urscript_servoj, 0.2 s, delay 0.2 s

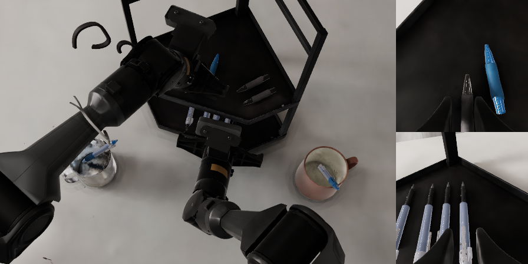R joints 57 126 -61 75 -54 -26, 404 -40 44, 90 -9 -42, -12 -99 -5, 23. L joints -35 113 -101 8 53 -17, 437 32 188, 46 -16 -88, -35 -94 -1, 23. Camera 3 -32 980, 38 5 -92, 12 -99 0
servoj([0.9907, 2.2063, -1.0670, 1.3020, -0.9505, -0.4615]) # right
rq_move(197) # right
servoj([-0.6184, 1.9700, -1.7684, 0.1353, 0.9307, -0.2936]) # left
rq_move(197) # left

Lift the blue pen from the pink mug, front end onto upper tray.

servoj([1.1272, 2.1122, -0.9570, 1.4043, -1.0169, -0.4497]) # right
rq_move(196) # right
servoj([-0.6185, 1.9371, -1.8388, 0.1261, 1.0269, -0.2773]) # left
